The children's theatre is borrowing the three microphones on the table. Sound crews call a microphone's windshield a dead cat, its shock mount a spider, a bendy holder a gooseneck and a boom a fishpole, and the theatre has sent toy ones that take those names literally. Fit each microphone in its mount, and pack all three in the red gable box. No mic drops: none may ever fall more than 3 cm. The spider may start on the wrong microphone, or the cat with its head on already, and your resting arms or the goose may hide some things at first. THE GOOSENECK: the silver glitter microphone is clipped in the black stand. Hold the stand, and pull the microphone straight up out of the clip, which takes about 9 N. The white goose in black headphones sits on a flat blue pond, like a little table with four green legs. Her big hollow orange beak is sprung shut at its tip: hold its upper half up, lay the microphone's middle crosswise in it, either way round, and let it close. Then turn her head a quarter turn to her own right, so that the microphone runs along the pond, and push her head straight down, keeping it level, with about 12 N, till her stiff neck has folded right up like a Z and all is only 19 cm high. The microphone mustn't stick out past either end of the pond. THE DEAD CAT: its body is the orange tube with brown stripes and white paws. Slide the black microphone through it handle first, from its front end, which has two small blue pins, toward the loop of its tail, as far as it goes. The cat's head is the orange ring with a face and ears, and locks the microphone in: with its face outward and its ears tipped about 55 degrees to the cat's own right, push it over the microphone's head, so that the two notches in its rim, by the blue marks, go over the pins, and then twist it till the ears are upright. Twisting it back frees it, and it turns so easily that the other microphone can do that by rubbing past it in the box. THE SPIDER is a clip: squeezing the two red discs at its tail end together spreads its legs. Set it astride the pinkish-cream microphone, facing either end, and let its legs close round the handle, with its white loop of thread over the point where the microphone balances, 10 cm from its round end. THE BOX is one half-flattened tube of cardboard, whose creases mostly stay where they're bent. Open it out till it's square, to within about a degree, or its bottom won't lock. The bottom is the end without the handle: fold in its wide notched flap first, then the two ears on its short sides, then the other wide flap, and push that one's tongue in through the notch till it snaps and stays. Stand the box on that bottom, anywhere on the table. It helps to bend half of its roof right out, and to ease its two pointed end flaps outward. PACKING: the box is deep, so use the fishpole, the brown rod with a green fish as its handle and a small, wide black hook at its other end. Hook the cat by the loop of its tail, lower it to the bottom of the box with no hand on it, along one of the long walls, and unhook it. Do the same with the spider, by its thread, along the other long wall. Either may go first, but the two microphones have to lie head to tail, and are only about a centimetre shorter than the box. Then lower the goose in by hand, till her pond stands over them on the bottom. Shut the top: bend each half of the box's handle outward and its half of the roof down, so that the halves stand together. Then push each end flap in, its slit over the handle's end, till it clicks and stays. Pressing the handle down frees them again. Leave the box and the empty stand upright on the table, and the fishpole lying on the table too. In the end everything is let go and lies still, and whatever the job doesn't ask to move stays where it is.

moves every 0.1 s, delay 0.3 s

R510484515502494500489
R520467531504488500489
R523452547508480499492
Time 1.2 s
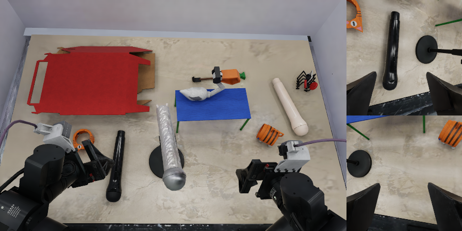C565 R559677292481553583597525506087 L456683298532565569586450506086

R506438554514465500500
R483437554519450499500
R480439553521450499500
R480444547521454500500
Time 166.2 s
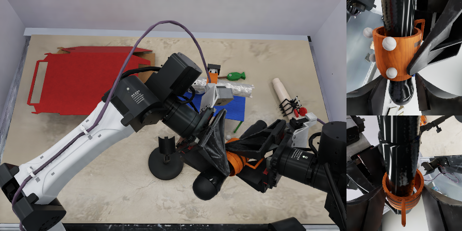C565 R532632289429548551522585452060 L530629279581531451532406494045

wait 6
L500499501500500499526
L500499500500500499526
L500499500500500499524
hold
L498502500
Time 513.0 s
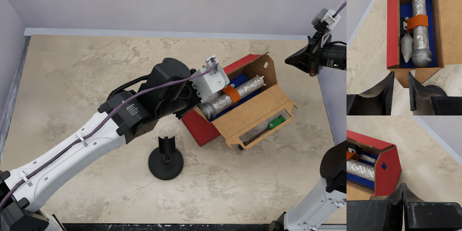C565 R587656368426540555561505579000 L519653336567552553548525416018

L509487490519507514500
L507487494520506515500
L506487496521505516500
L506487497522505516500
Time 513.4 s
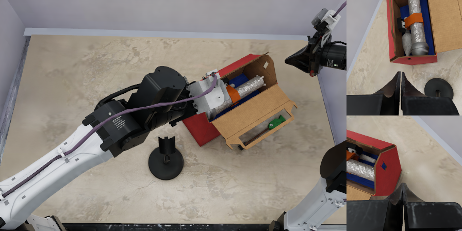C565 R587656368426540555561505579000 L517647329567551554538539416000

L507488497522506516500
L508490497521506516500
L509489498522505515500
L511487498522505514500
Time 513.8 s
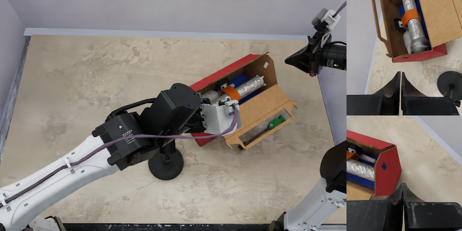C565 R587656368426540555561505579000 L519646325563553557521559422000

L512487497522505513500
L513486498523505513500
L513487497523505513500
L512486497523505513500
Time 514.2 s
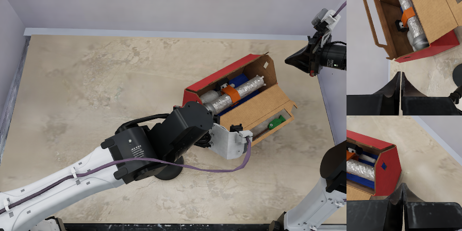C565 R587656368426540555561505579000 L521645322559553561501575434000

L514488492523504511500
L516489488524503509500
L520498483522500502500
L522504480520497496500
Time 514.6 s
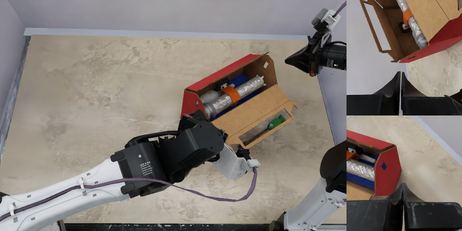C565 R587656368426540555561505579000 L524644318556551565480584450000

L522506481517495490500
L522506481516493485500
L524508481516492482500
L522509483514492482500
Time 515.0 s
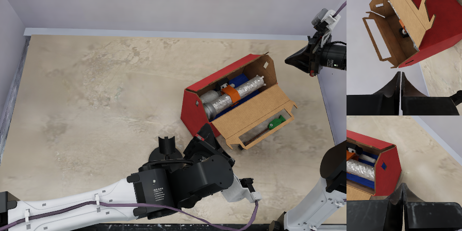C565 R587656368426540555561505579000 L529649310554546570466589468000

L518518489511492483500
L512519496509492483500
L508518500508493483500
L506512502506494485500
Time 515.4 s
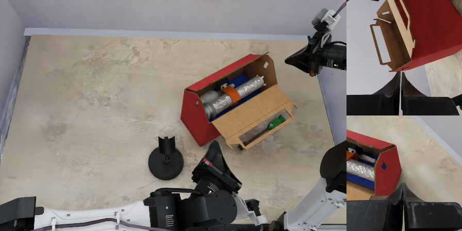C565 R587656368426540555561505579000 L534656302556533576471594481000

L507509502505495486500
L507505503503496486500
L506506502503496486500
L505509502502497489500
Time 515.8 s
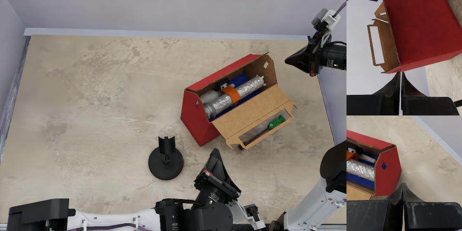C565 R587656368426540555561505579000 L535664301555524580477596487000

L505509502501497490500
L505508501501498490500
L504508501501498490500
L504510501501498491500
